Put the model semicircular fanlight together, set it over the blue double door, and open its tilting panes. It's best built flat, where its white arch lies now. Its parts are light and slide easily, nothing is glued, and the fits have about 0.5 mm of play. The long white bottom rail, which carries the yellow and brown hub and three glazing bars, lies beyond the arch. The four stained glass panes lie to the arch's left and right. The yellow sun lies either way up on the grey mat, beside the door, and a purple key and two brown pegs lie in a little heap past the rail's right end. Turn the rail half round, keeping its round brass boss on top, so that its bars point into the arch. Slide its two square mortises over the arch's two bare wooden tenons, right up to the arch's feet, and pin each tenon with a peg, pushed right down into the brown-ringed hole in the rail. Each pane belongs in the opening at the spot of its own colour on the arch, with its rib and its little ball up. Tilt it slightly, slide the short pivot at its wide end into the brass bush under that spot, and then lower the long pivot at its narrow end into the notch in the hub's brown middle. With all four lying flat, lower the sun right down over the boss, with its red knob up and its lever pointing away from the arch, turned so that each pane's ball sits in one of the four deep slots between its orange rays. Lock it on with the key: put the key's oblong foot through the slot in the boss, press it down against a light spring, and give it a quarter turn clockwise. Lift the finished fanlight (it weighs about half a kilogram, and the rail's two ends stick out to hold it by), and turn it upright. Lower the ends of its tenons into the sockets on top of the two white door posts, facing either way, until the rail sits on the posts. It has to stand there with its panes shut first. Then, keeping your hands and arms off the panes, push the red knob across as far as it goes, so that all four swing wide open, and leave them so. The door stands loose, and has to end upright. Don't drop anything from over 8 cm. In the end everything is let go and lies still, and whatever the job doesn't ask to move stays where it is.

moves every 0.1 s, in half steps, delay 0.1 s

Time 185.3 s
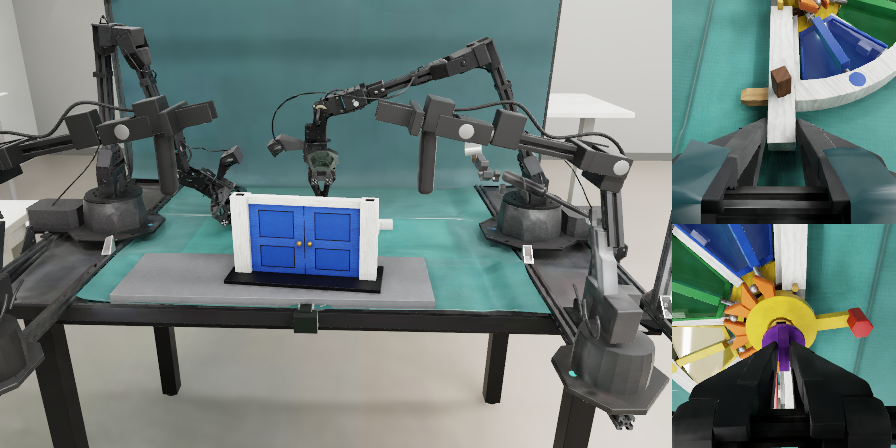C521 R495606548502600500501500600006 L461619551583556497497500400019

R502488497
R502488497
R502488497
R499488497
R499488497
R501488498
R498488499
R498490499
R500496500
hold
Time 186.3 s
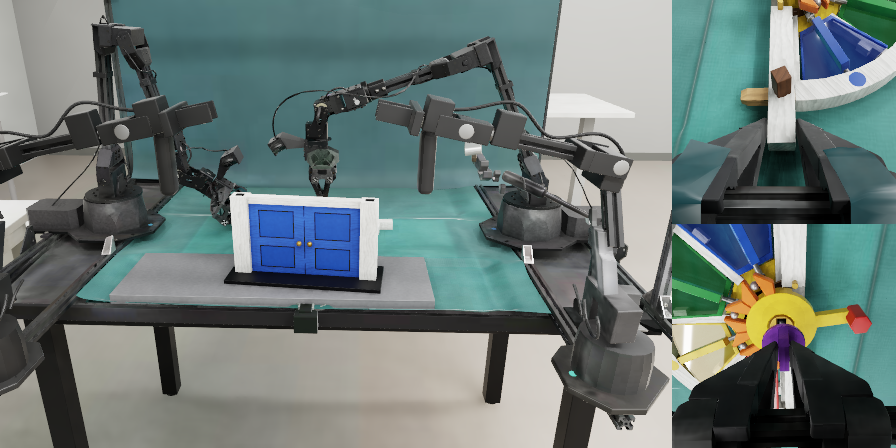C521 R495605548502600500502500600006 L461619551583556497497500400019

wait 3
R500506500
R501512498501500498494
R501514498
R501518498502500497494
R502522497
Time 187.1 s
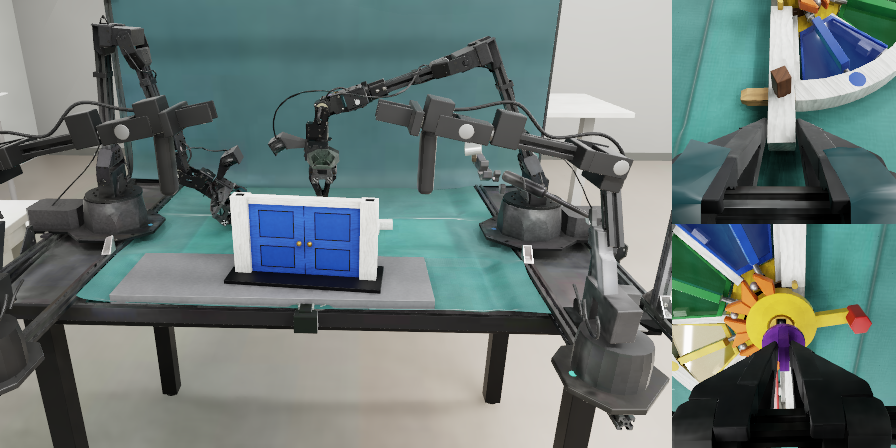C521 R495605548501600500502500600006 L461619551583556497497500400019

R502526497
R501522494
R503522495
R503520495
R501520494
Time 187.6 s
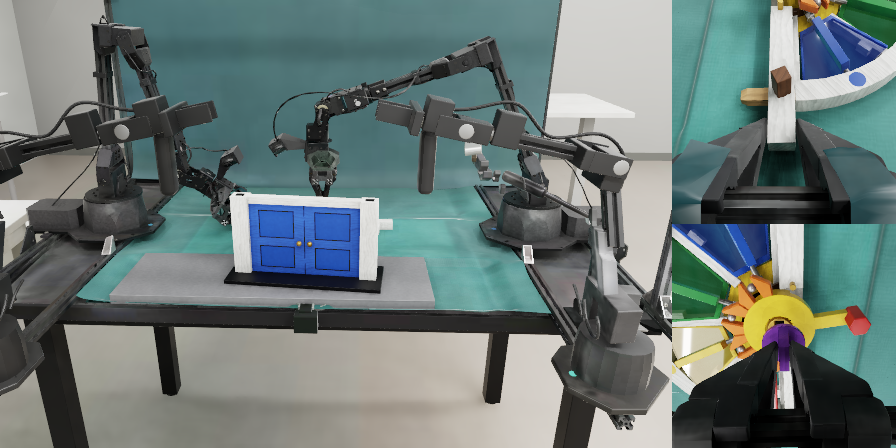C521 R495606548501600501503499600006 L461619551583556497497500400019

R501518494
R501518494
R500512496
R501508498
hold
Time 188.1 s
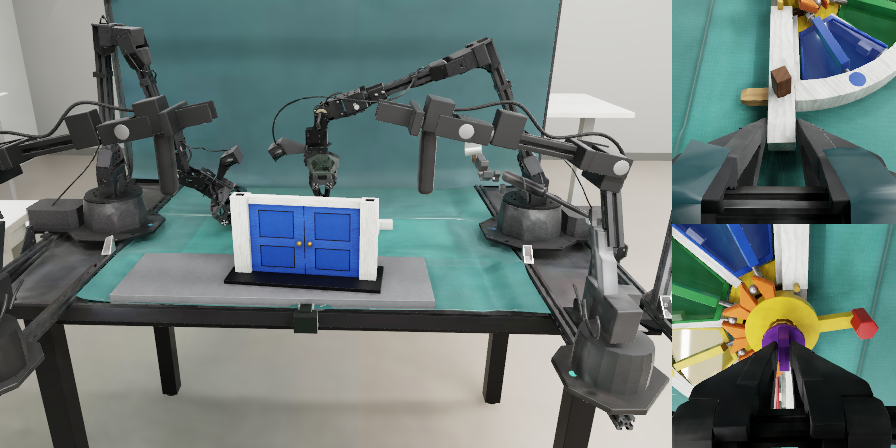C521 R496608547503600501502499600006 L461619551583556497497500400019

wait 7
R500500500
R500504500
R500506500
R500506500
R500508500499502497494
R502510501
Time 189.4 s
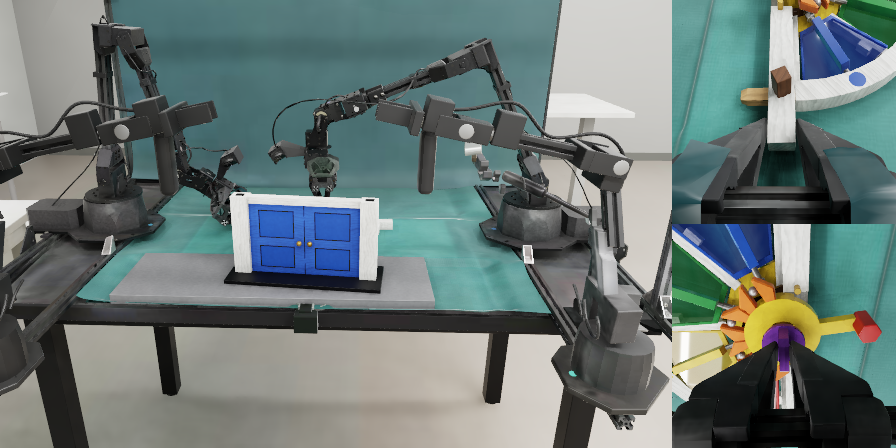C521 R496609547503600501502499600006 L461619551583556497497500400019

R502512501
R500514500
R502516501
R503512499
R502508501
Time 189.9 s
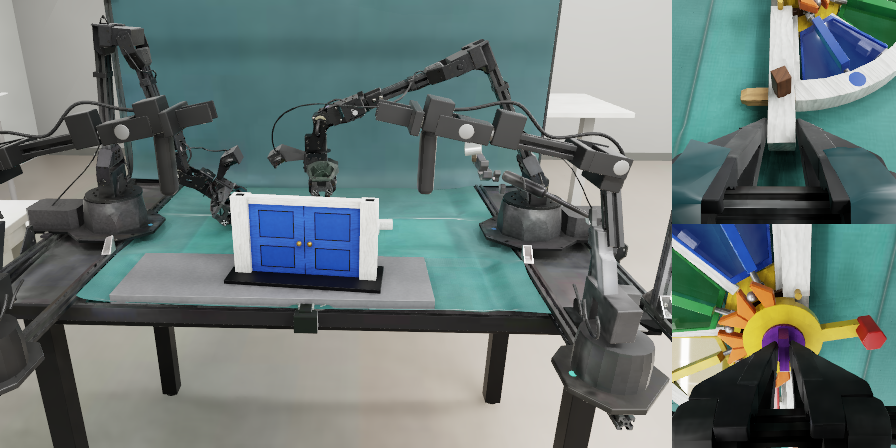C521 R496612547504600501503499600006 L461619551583556497497500400019

R503508499
R503508499
R503508499
R503508499
R503508499
R503508499
R503508499
R503508499
R502508501500516500494
R500510500500532500494
R502510501500542500495
R503510499498544499494
R503510499498544499494
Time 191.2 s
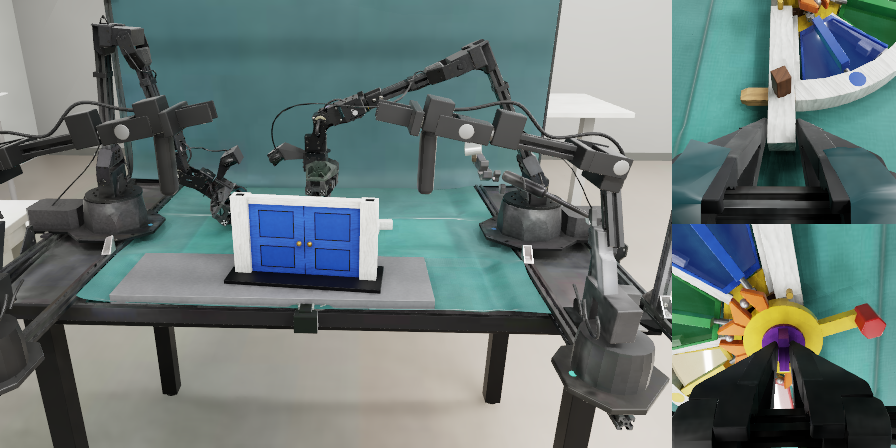C521 R495612547503600501526499597006 L461619551583556497497500400019

R502510501498544499494
R503510499498544499494
R503510499499544497494
R503510499499544497494
R503510499498544499494
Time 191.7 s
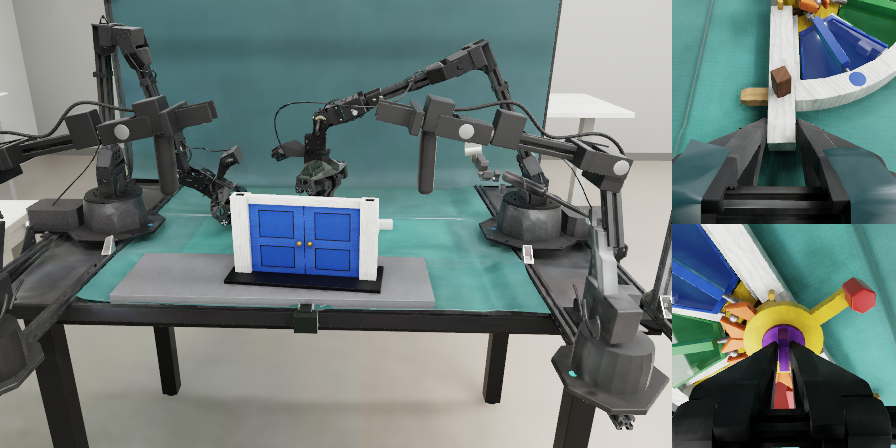C521 R496612547503600500555499584006 L461619551583556497497500400019

R503510499498546499494
R503510499498546499494
R502510501498544499494
R502510501498544499494
R503510499498544499494
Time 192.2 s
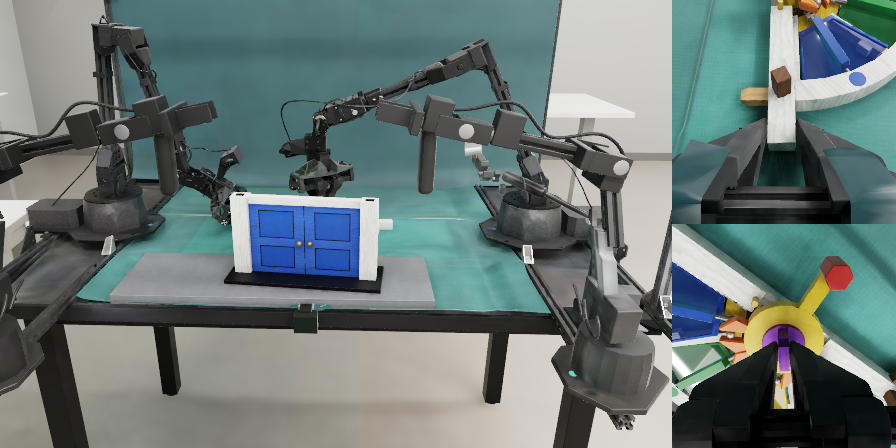C521 R495612547502600498583499556006 L461619551583556497497500400019

R503510499499544497494
R503510502498544499494
R503510502498544499494
R502510501498546499494
R503510502499544497494
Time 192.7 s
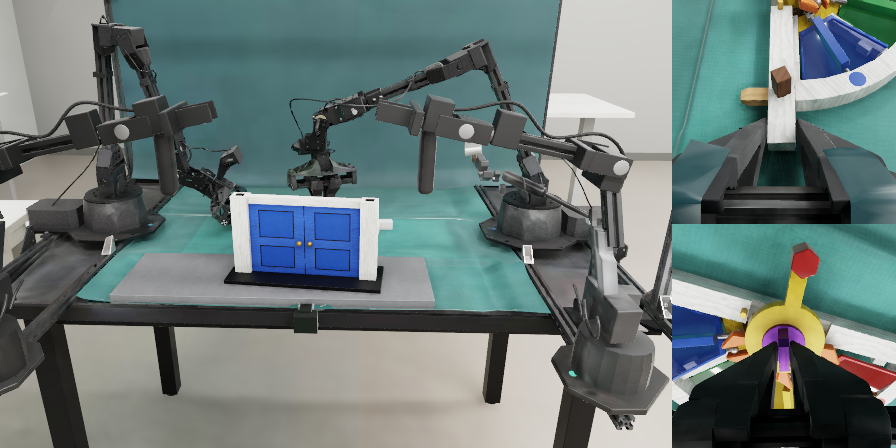C521 R495612547501600498596500528006 L461619551583556497497500400019

R503510499498544499494
R504510500498544499494
R503510499498528499494
R502510501498512499494
R503510499
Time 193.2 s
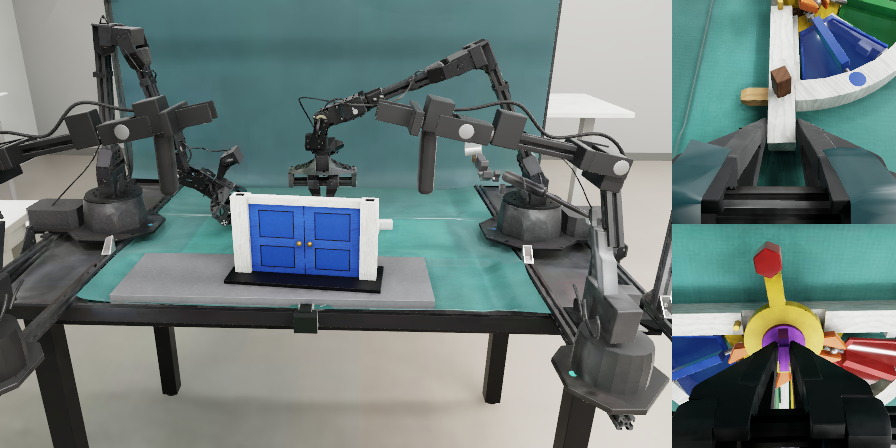C521 R495612546500600497600500499006 L461619551583556497497500400019

R504510500
R504510500
R503510502
R502510501
R503510502
R503510502
R503510499
R503510499
R503504499501500498532
R501500498500500500532
R500498500500500500524
R500498500500500500506
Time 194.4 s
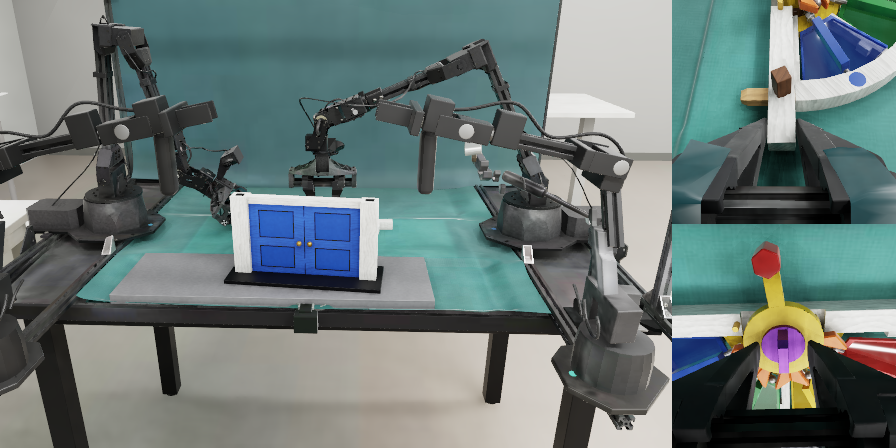C521 R495612546500600497600500498034 L461619551583556497497500400019

R500474500
R499450502
R511432502501484503500
R518420504499470509500
R539442505500444514500
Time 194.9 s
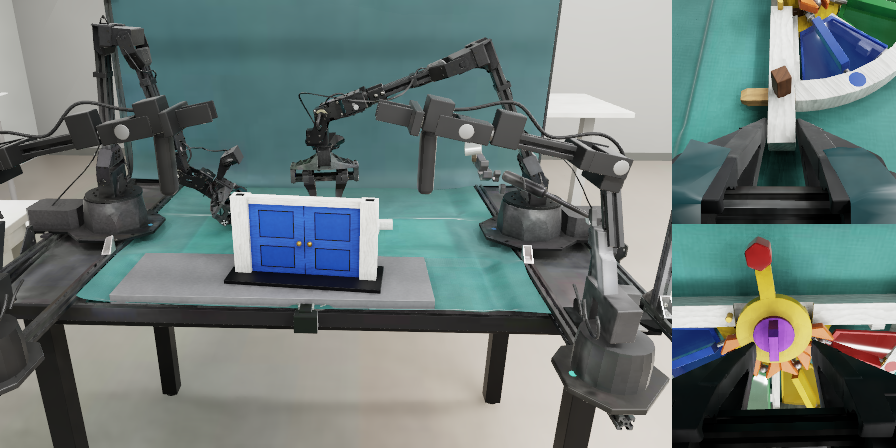C521 R497607546502600496600498504037 L461619551583556497497500400019

R561474507502428513500
R572492509503420514500
R574498510504420517500
R573498512506420518500
R573502515508422517500
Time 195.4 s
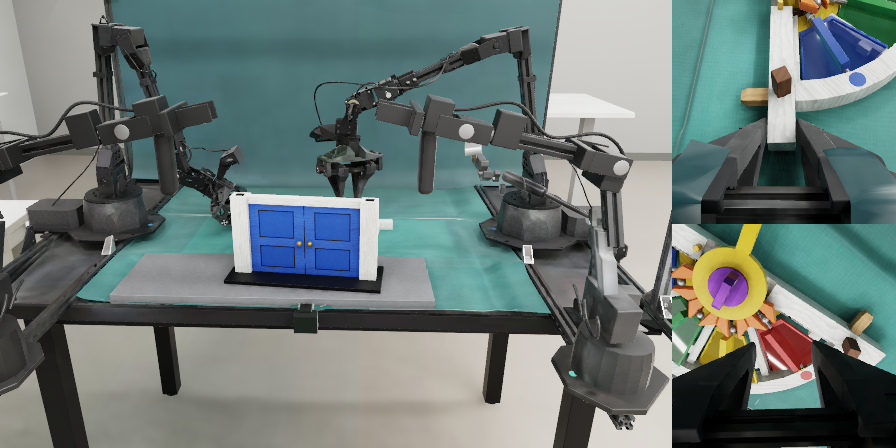C521 R511604546495600497579506561037 L461619551583556497497500400019

R573502512510422518500
R573504512512424519500
R565504512513432517500
R559504511513438517500
R549506509512450515500
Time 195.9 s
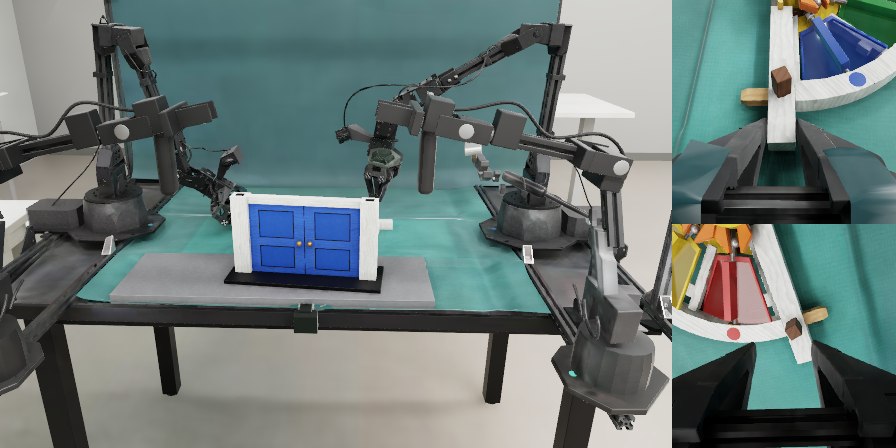C521 R527605548483599499528506596037 L461619551583556497497500400019

R540506508512460512500
R528504508507474507500
R518502509504484505500
R509502508502494504500
R503502507
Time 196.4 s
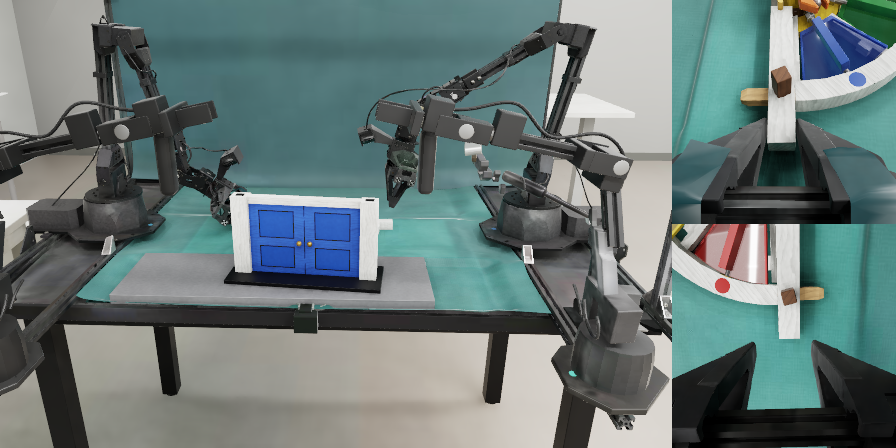C521 R534606548476597500501500600037 L461619551583556497497500400019

R501502506
R501502506
R501504506
R500502507
R500502504
hold
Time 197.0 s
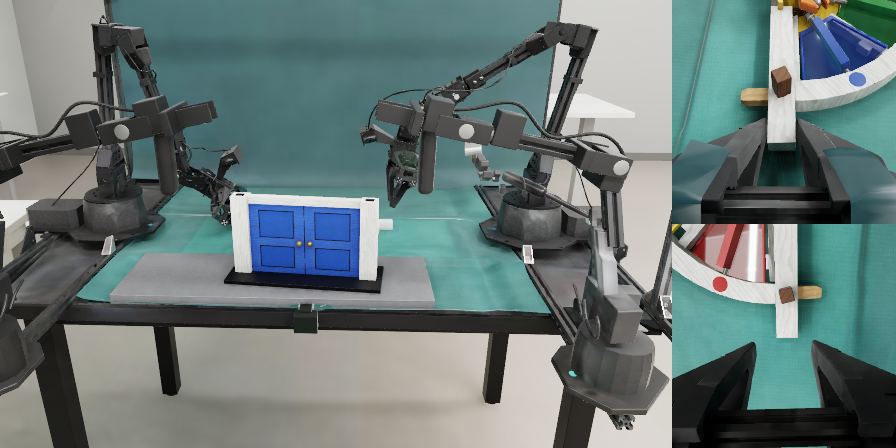C521 R534606549475597501501500600037 L461619551583556497497500400019

hold
hold
R499520502
R496538502
R497532501
R497530501
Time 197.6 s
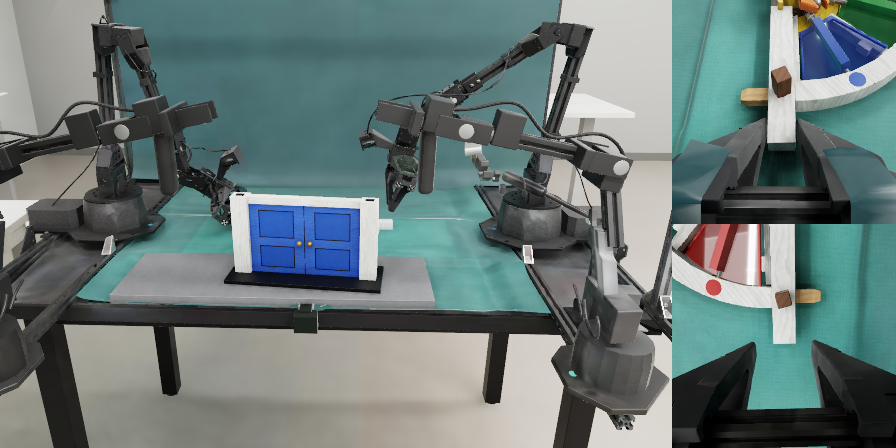C521 R533609549475597501501499600037 L461619551583556497497500400019

R498532499
R500534500
R501522498
R501518498
R501518498
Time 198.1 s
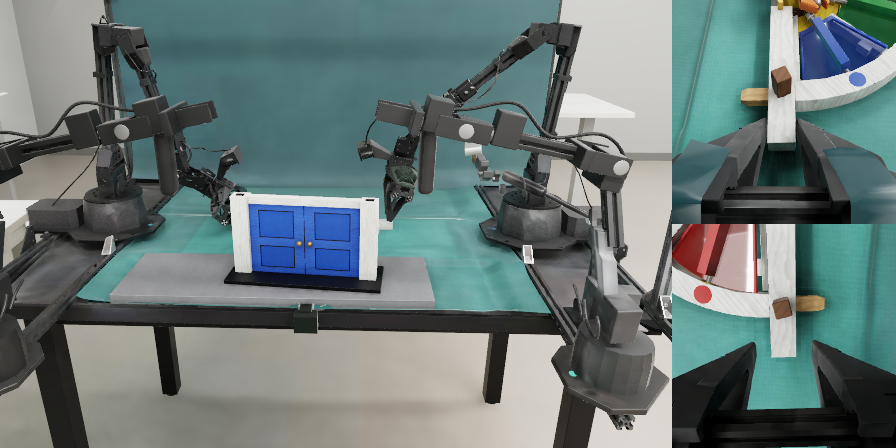C521 R533615550475597501501499600037 L461619551583556497497500400019

R501520498
R501520498
R501520498
R499518497
R501514498
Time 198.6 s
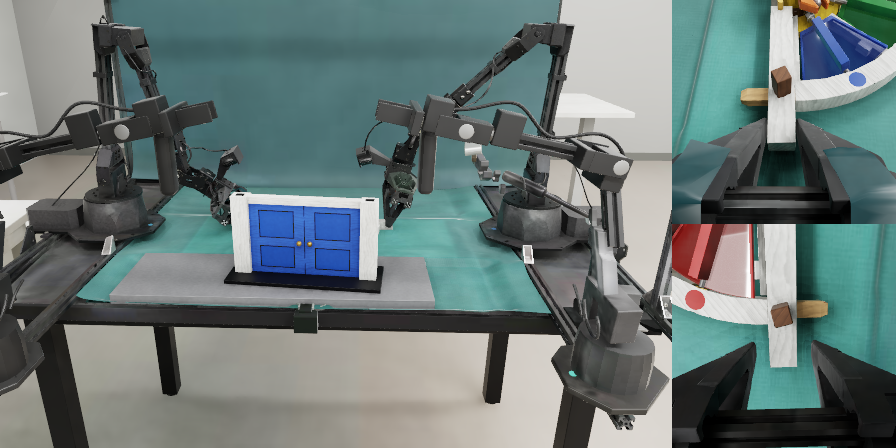C521 R532618550475597501502499600037 L461619551583556497497500400019

R502508497
R501504498
R504502498
hold
hold
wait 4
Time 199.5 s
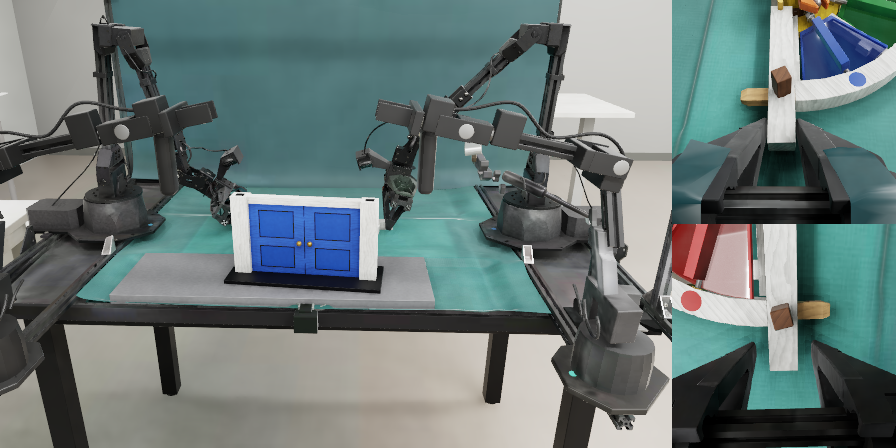C521 R532620550475597501502500600037 L461619551583556497497500400019

hold
R498500499500500500472 L500500500500500500490
R500500500501500498472
R500500500500500500483
R500500500498500499491
R500500500500500500491
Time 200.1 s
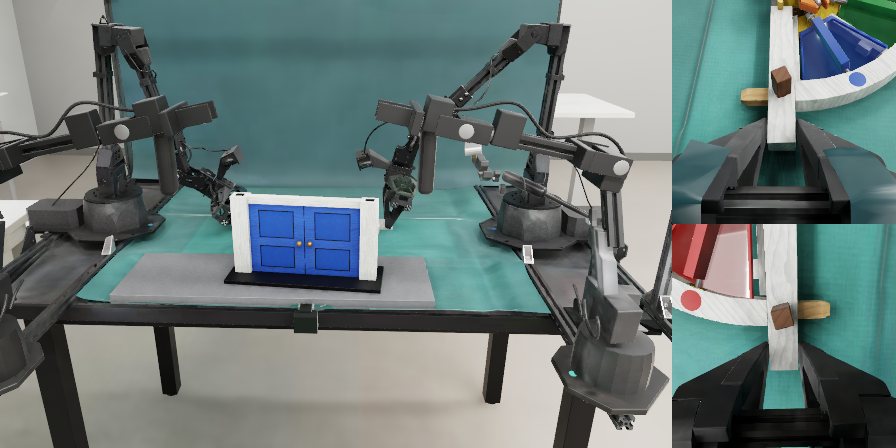C521 R532620550475597501502500600018 L461619551583556497497500400019

R498500499500500500491
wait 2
R500498500 L500498500
R500494500 L502496501
R498488499 L502490501
R500482500 L502482501497500501490
R498474499494500501490 L502476501493500500490
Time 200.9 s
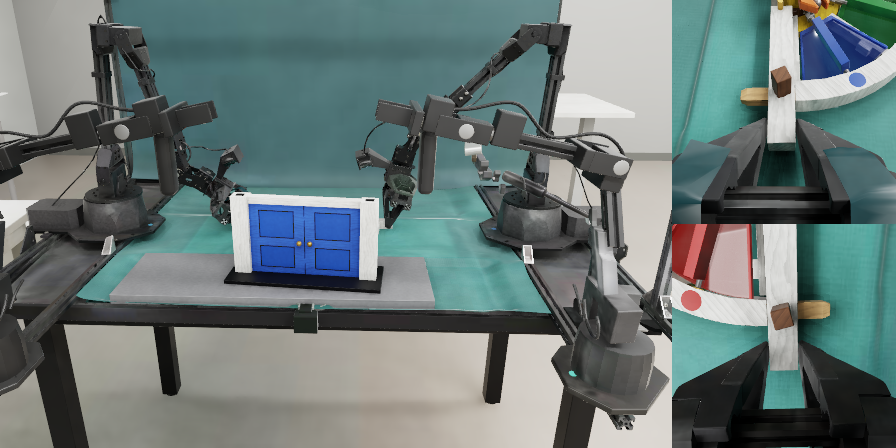C521 R532619550475597501502500600018 L461618551583556497497500400019

R499470497490500501490 L503470499490500501490
R501464498486500500490 L502466501486500500490
R499460497480500502490 L503460502481500500490
R501458491476502501490 L504456498477502500490
R500456486473502502490 L503452492474502500490
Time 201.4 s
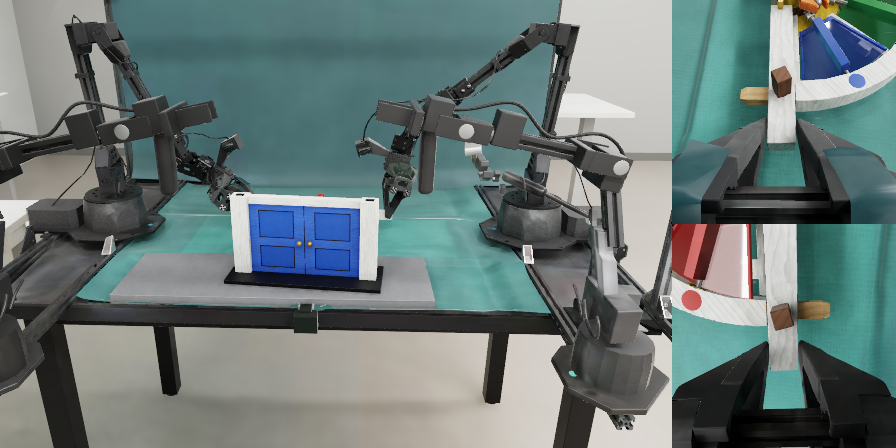C521 R532613548475596491503510599018 L460611550582557490496488401019

R499452476467502503490 L502448485471502501490
R498448468465502504490 L503446480468502502490
R496444460460504504490 L501444472466502502490
R496444453458504503490 L500440469464502501490
R496442446456504503490 L500440462461502502490
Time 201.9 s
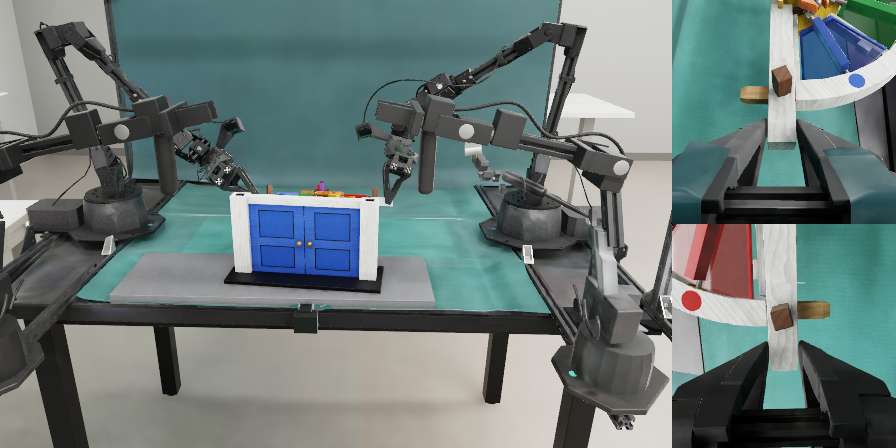C521 R531603541473590467503535594018 L460601545580554474496462408019

R496440441453504504490 L502438459460502501490
R495438436451504503490 L501440453458504500490
R494438430450504504490 L500440446455504500490
R494436426450504504490 L501440442455504500490
R493438423450504504490 L501438437452504501490
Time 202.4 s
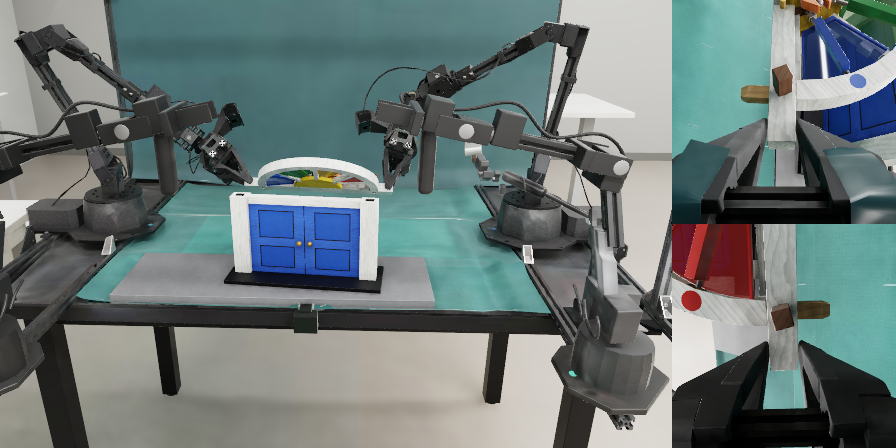C521 R529591528470573439505565576018 L458589534579544457497433426019

R494438419449502506490 L501438434453504499490
R493440416449502506490 L501440430453504499490
R493440416449502506490 L501444430453504499490
R493444416452502506490 L501448430455504500490
R491448419452502506490 L500452432455504500490
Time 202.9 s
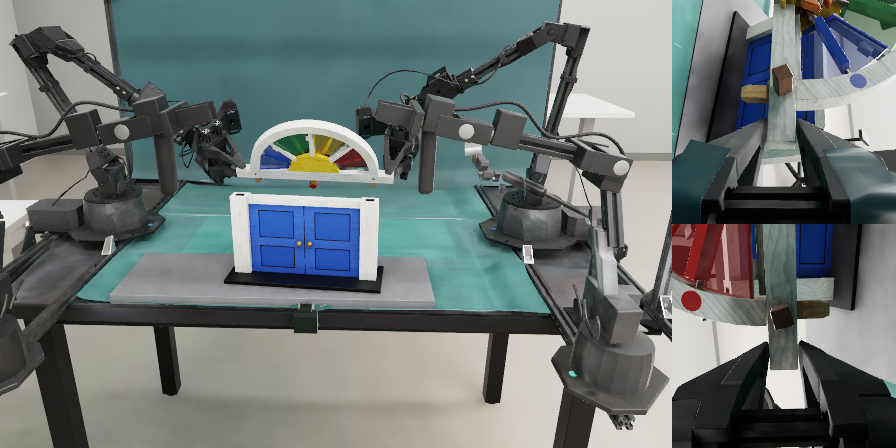C521 R528578510466544417504589545018 L457577519577526442498410457019

R490452421455504505490 L497456432457504501490
R490460425457504504490 L498464435460502501490
R489464430462504505490 L498470438462502500490
R492472436465502504490 L500476443467502501490
R492476441467502503490 L499480448468502502490
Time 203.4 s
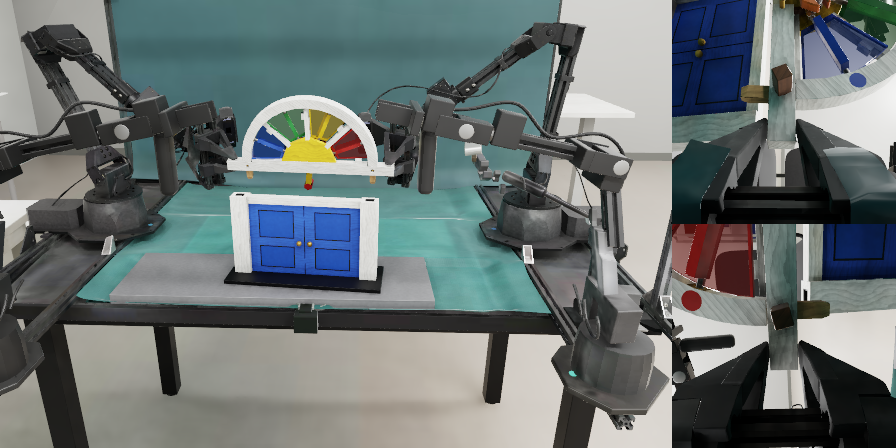C521 R526571496464519409503598519018 L455571506575511435498402482019

R492484448472502504490 L501486453474500500490
R494488452476502504490 L500492455478500501490
R495490462482502503490 L502494463484500499490
R497492467487502502490 L500496469488500500490
R498494477492502502490 L502496478491500499490
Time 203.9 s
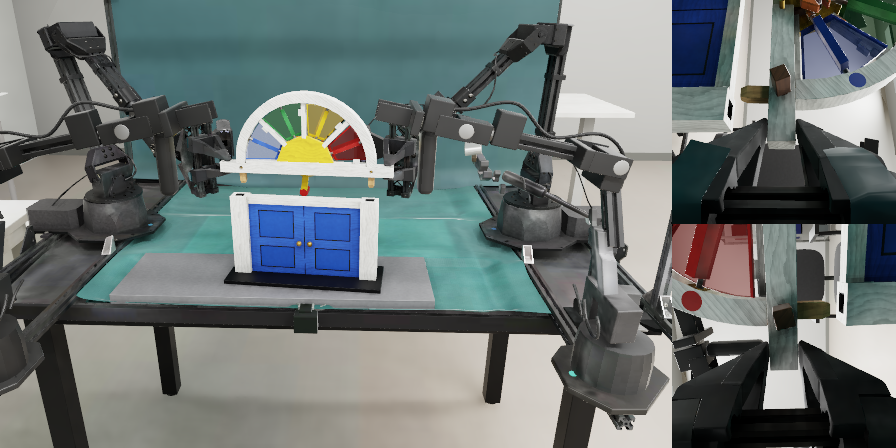C521 R525569485463503407501600503018 L454570497575501433500400498019

R498492485494502501490 L503496483
R501494491 L505494489
R501494494 L505494491
R502494497 L504492493
R501494498 L506492494
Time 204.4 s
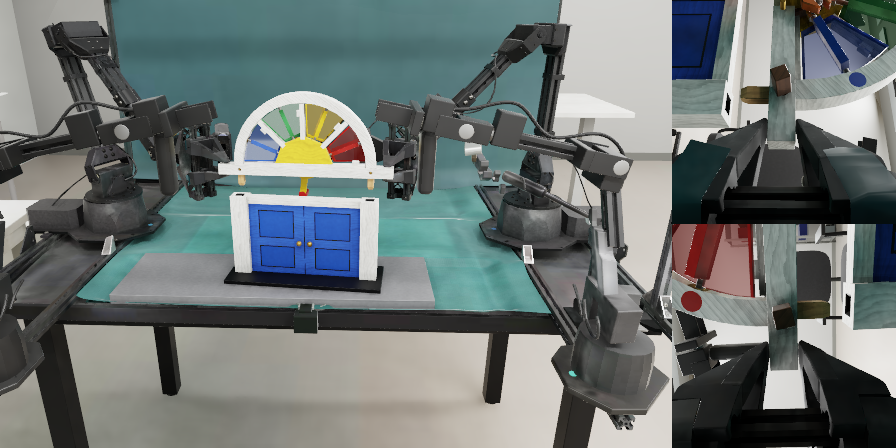C521 R525569483463502407502600501018 L454570495575500434500400500019

R501494498 L504492493
R501494498 L504492493
R501494498 L506492494
L503494495
R500496500 L502494497
L501494498
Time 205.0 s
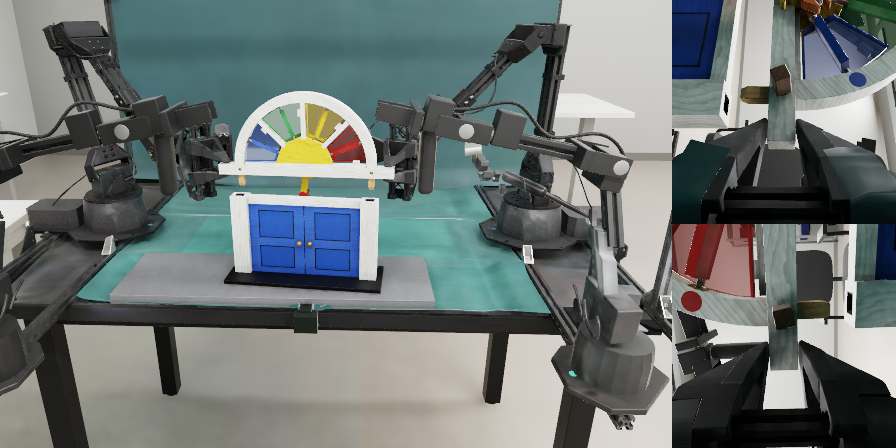C521 R525569483463501407502600500018 L454570494575499434500400501019

R499496502 L501496498
L501496498
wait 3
R497504498 L499502497
R497508493 L500506493
R496514491501500503490 L498510492
R494518491 L496512491
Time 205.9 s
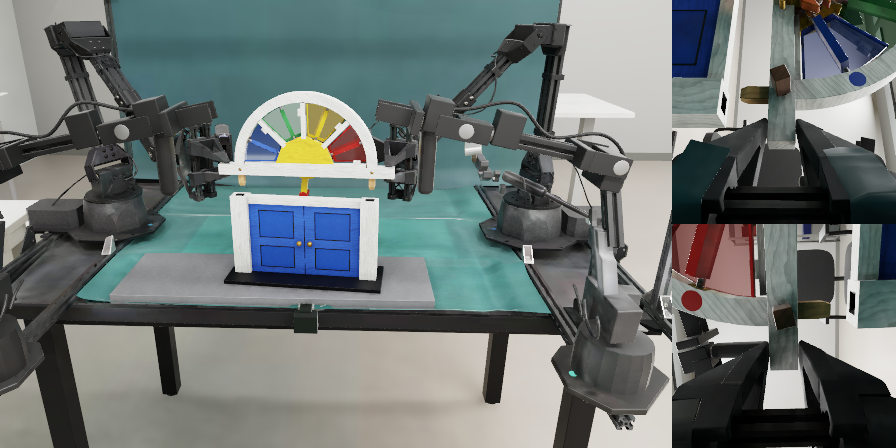C521 R525569482463500407501600500018 L454570493575499433499400501019

R494514494 L499510494
R494514494 L498510496502500501490
R494514494 L496510495
R496512495 L498510496
R496508500 L498508499
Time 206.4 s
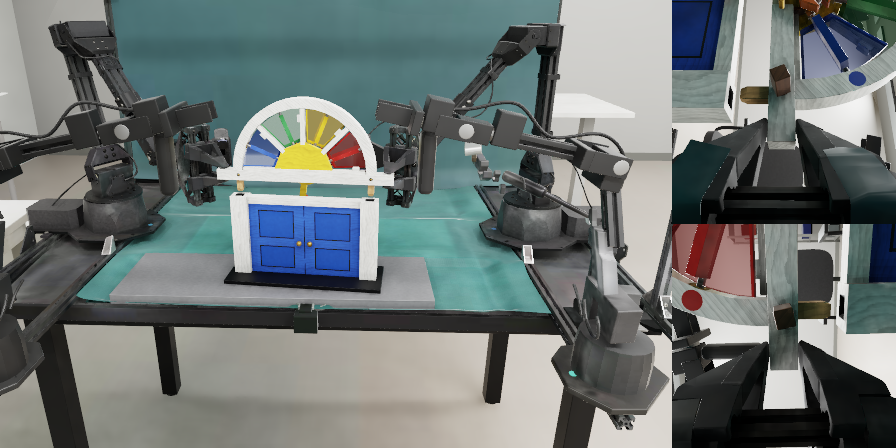C521 R525571480463500407500600500018 L454572491574499433500400501019

R497506501 L497504501
R496504502 L499504502
R496504502 L498504503
R496504502 L498502503
R496504502 L499502502
R496504502
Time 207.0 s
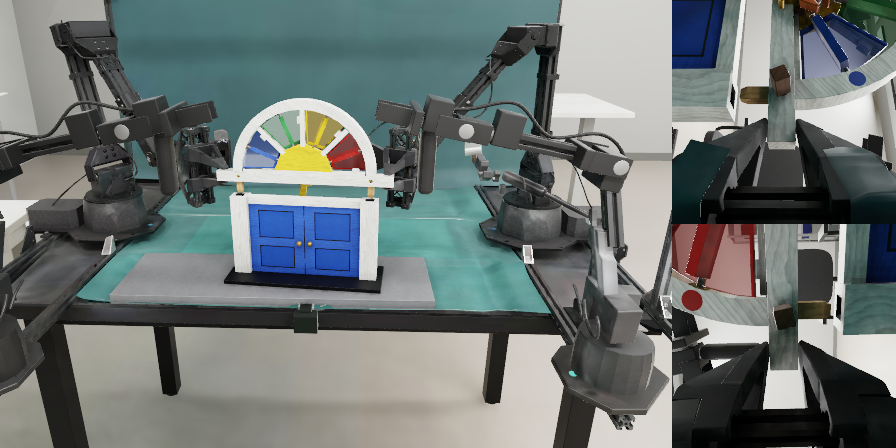C521 R525572480463500407500600500018 L454572491574499433500400501019

R496502502
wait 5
R496502502 L498504503
R496502502 L498508503
R497506501 L498510503
R499508502 L501512503
R501508503 L501510503
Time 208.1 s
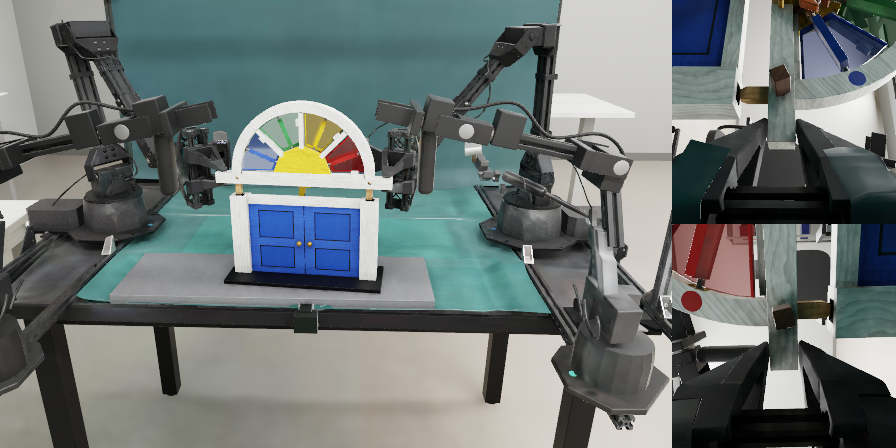C521 R524573480463500407500600500018 L453573491574499433500400501019

R502508501 L501510503
R503510502 L501512503
R503512502 L501514503
R505520503 L500520504
R505522503 L500524504
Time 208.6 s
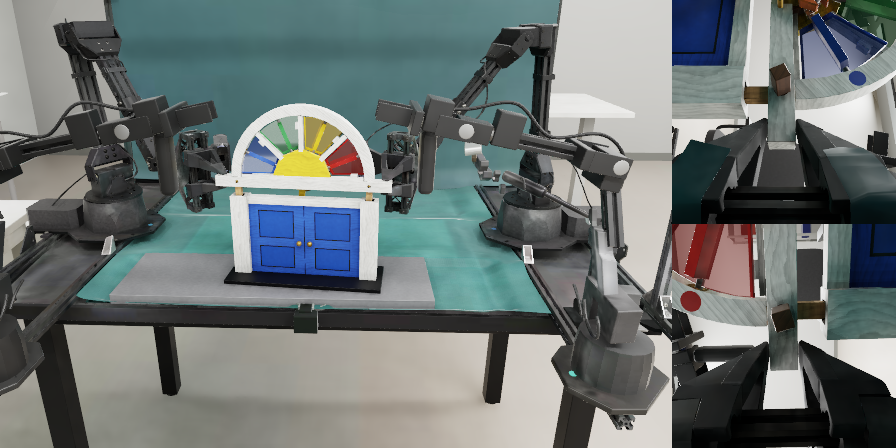C521 R524574479464500407500600499018 L453575491574498433499400502019

R504526505 L500528504
R504528505 L497528505
R504524505 L497524505
R504518505 L497522505
R506520506 L497524505
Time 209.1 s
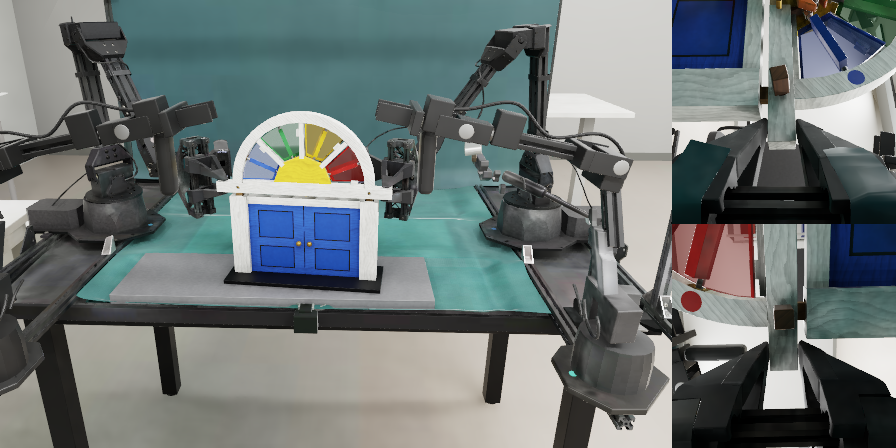C521 R524578480464500407500600500018 L453578491574498433498400501019

R506518506 L497522505
R506512506 L495516504
R507510504 L495514504
R507510504 L495514504
R507510504 L495514504
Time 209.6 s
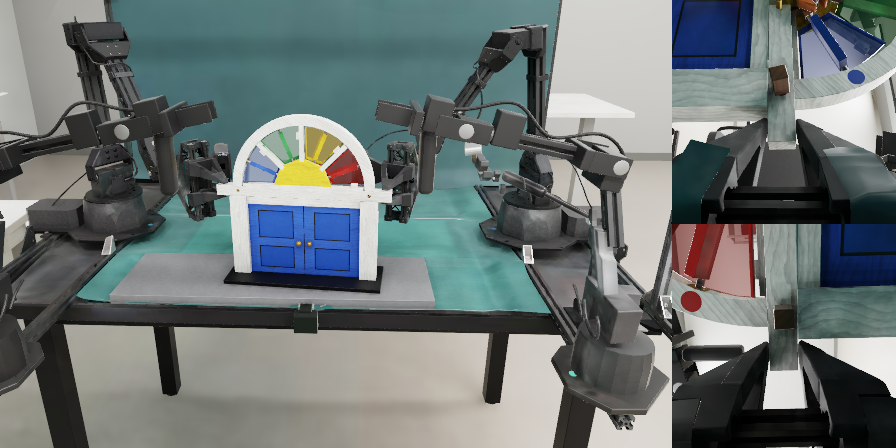C521 R524579480463499407500600499018 L453579491574497433498400502019

R505510503 L496514502
R505510503 L496512502
R505510503 L496512502
R505508503 L496512502
R503504502500500500522 L499504502501500503522
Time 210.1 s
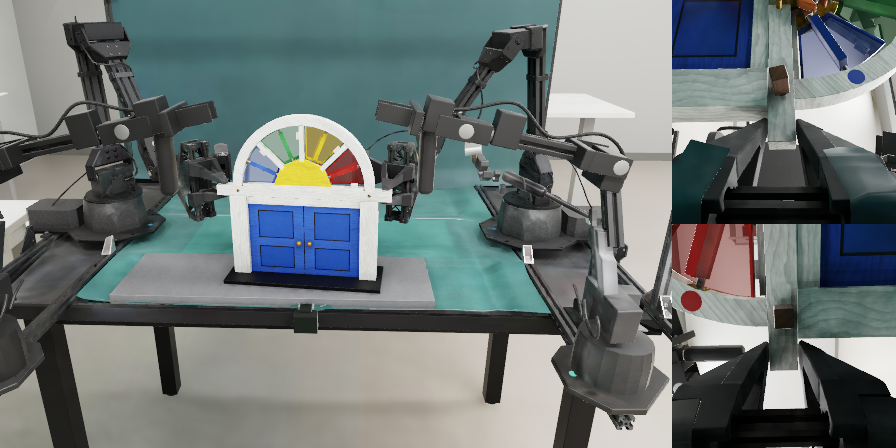C521 R524579480463499407500600499018 L453579491574497433498400502019

R500500500500500500522 L500498500500500500522
R501500498500498500515 L500498500500500500515
R509500489
R520496510498496499500 L484496514
R529494532 L469496528
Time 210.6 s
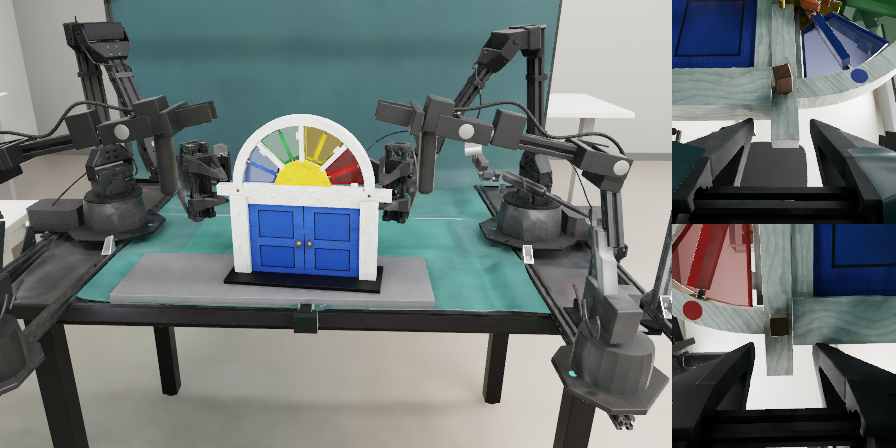C521 R523580482461499408500600499039 L453580492574498433498400501039

R536496560501494506500 L456494541
R538496575505492510500 L449496548
R498506557522486537500 L450498547
R458516530538480561500 L456498541
R434522508547472572500 L469500528
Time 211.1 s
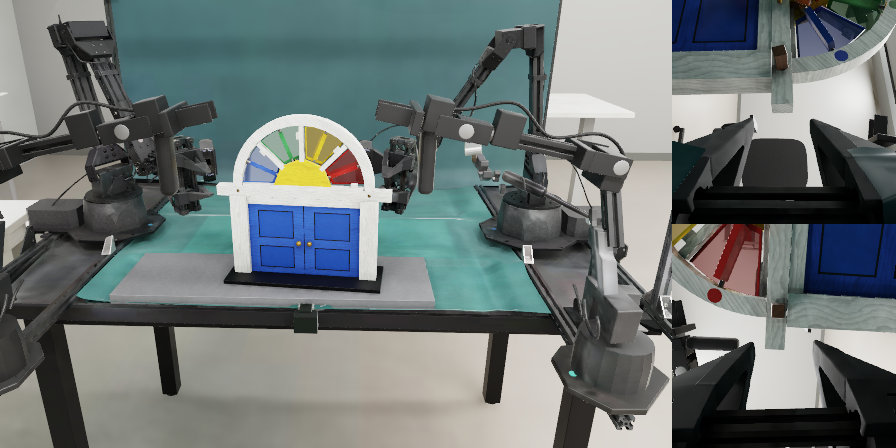C521 R523581497462502408486599507039 L443579501574497433497400501039

R424524505550470575500 L480500518
R422524508549470577500 L490502508
R421524510547470576500 L498502503
R423522507545468575500
R423520507546466578500 L502504501
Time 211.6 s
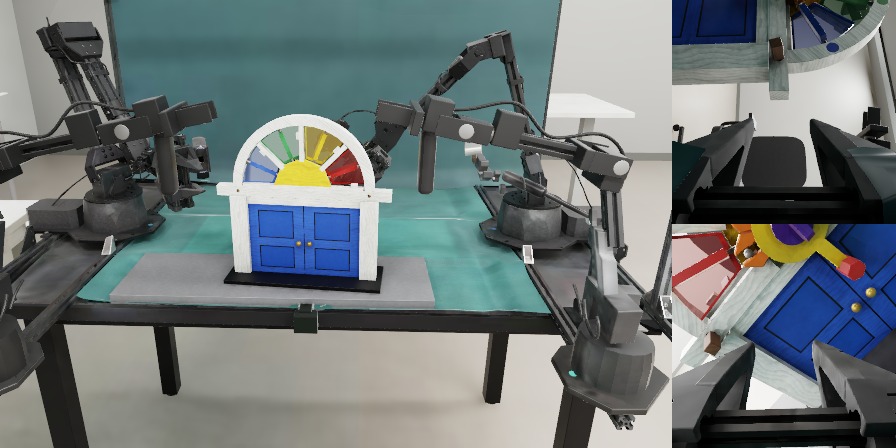C521 R505587501474518405432566532039 L439579504574497433496400501039

R426518506543468571500 L502504501
R431514505539470566500 L502504501
R443510500532472555500 L502504501
R455506496527476545500
R470498491519482530500
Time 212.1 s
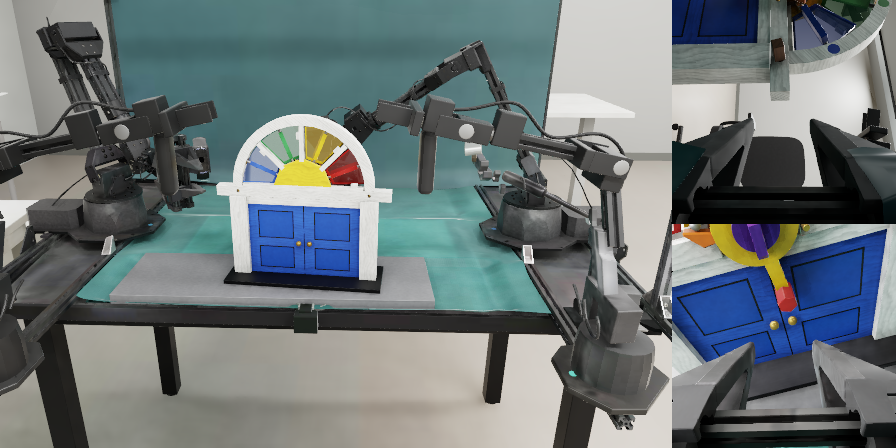C521 R489593505479535408405514527039 L439579504574497433498400501039

R481494488512486522500
R492490483507490511500
R498488480503494507500
R501486479502496504500
R503486480
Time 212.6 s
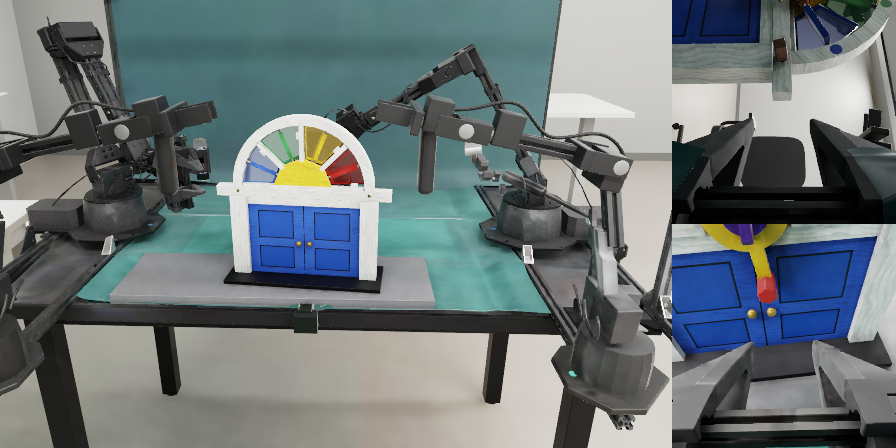C521 R486594507480539410403502523039 L439579504574498433498400501039

R504486479
R504484479501494503500
R504484479501494503500
R502486485
R501488494
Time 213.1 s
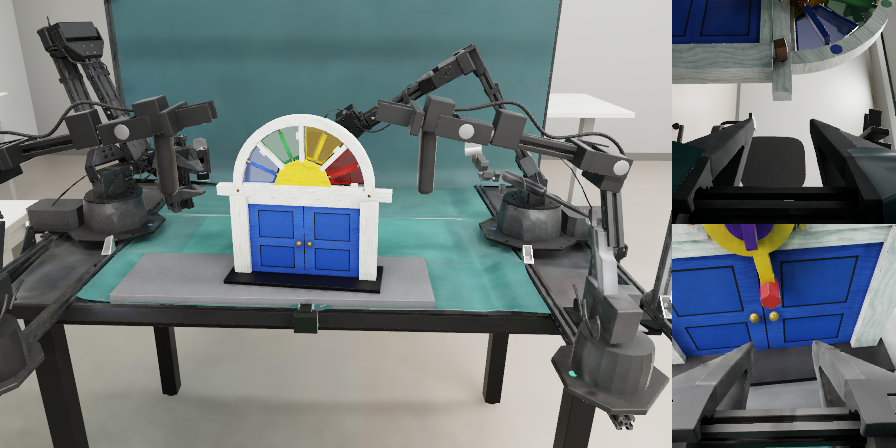C521 R486594505481539410402501521039 L439579504574498433498400501039

R500488500
R499490502
R499496502
hold
hold
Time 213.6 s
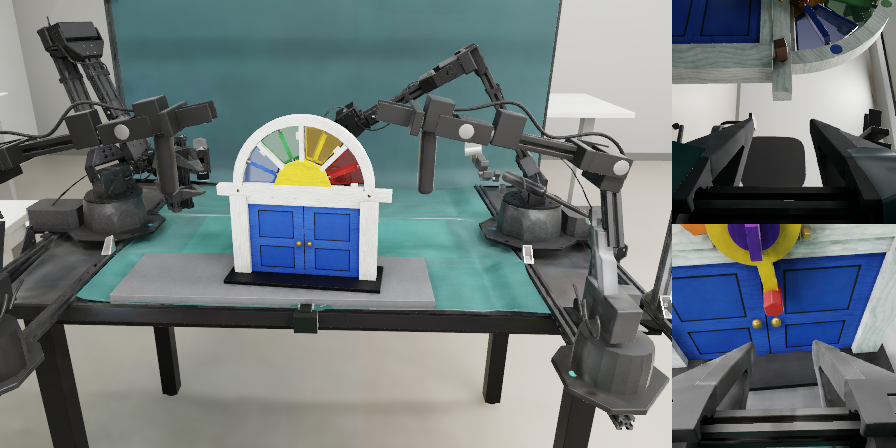C521 R486592504481539410402500520039 L439579504574498433498400501039

hold
R497500489
R499500476
R499500464
R501500456500496500500
R500500458
R499500460
R495502466
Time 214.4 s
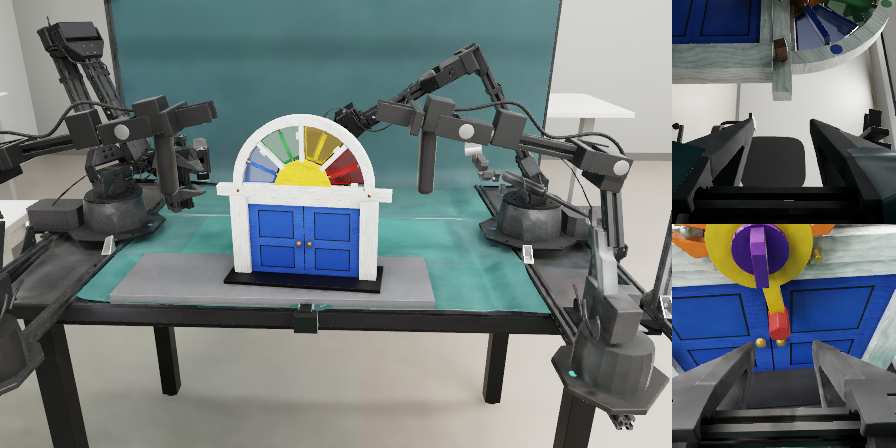C521 R486592497483539410402500519039 L439579504574498433498400501039

R492502474
R487504487498506499500
R482506496498510499500
R481508500498512499500
R484508499499510497500
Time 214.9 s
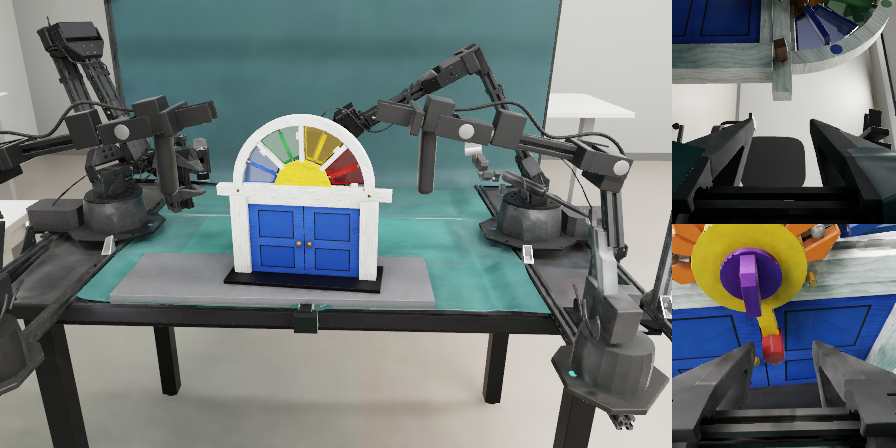C521 R484591494479539410402499522039 L439579504574498433498400501039

R489510498499508497500
R492510497
R495510497
R495508497499504497500
R498508496499502497500
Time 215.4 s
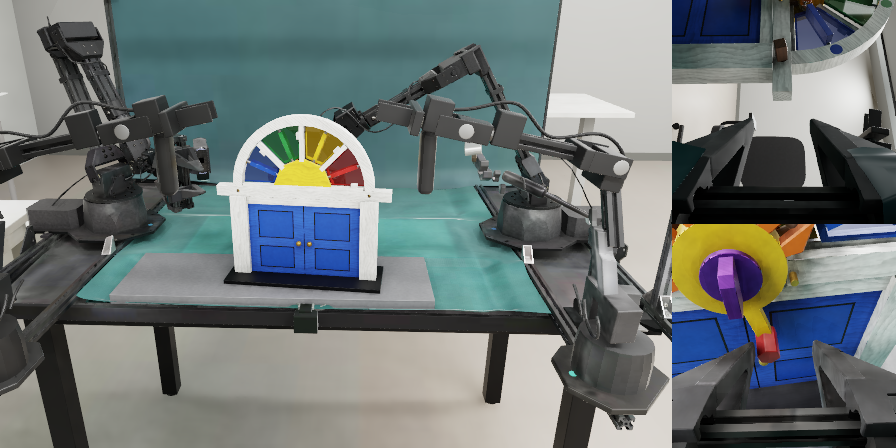C521 R482591494476539411403499526039 L439579504574498433498400501039

R500508496
R506508494498496499500
R511508493498494499500
R510510495
R507512497
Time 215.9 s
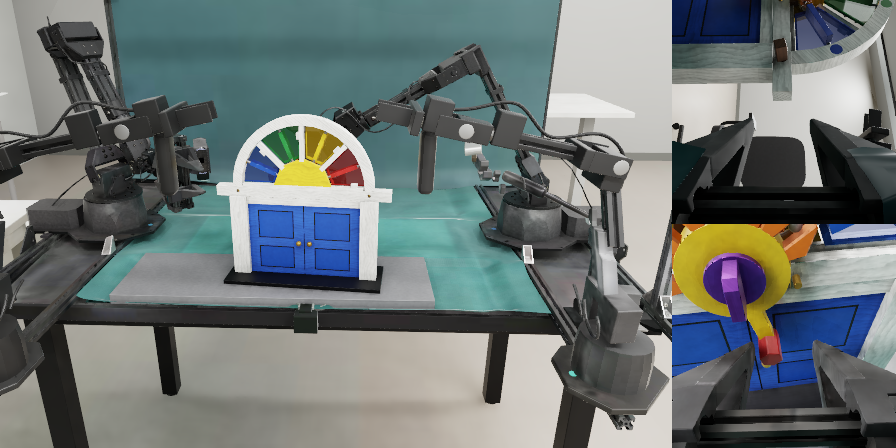C521 R482591494477538411403500525039 L439579504574498433498400501039

R504512498
R504512498
R504512498
R504510498
R504510498
R504510498
